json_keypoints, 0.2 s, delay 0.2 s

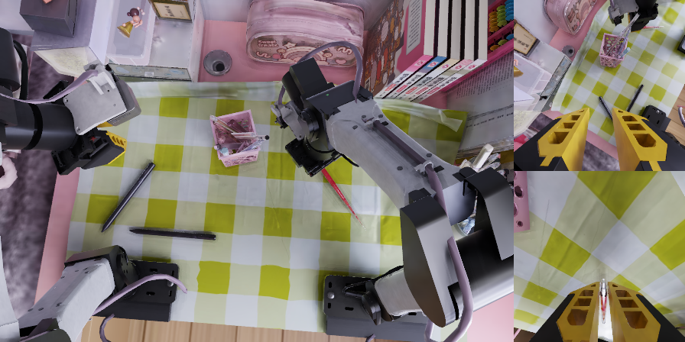R 246 -101 38, -1 -2 -100, 65 -76 1, 8. L 214 208 226, 24 -44 -87, -87 -50 1, 29. Camera 49 -8 801, 21 2 -98, 7 -100 0
{"right": {"points": [247.7, -98.4, 158.0, 237.2, -90.3, 37.9, 255.7, -112.0, 38.2]}, "left": {"points": [184.7, 260.6, 329.9, 192.7, 196.0, 226.1, 235.2, 220.7, 225.7]}}

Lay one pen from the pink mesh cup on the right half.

{"right": {"points": [240.5, -104.5, 136.4, 225.2, -101.6, 17.0, 239.2, -118.0, 16.7]}, "left": {"points": [184.7, 260.4, 330.1, 192.5, 195.8, 226.2, 235.7, 221.0, 225.9]}}
